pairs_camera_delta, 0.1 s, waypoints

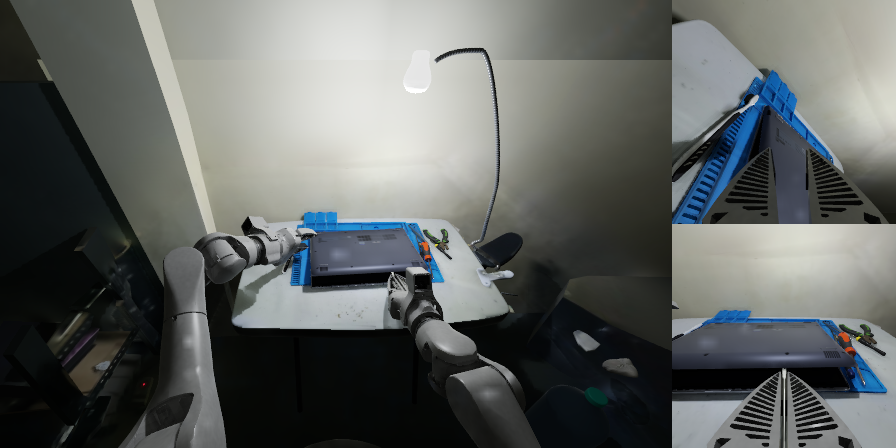R 166 155 764, -6 -20 98, 100 -3 6, 4. L -84 49 832, 44 -4 90, 60 -73 -33, 43. Base. Camera 624, 0 -81 -58

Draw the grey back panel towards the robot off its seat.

R: position x=+1 y=-1 z=+0 rotation rx=-0.1 ry=-0.1 rz=+0.1 grip=-4 | L: position x=+15 y=+2 z=-11 grip=+1 | base forward=+0 left=+0 turn_left=+0.1
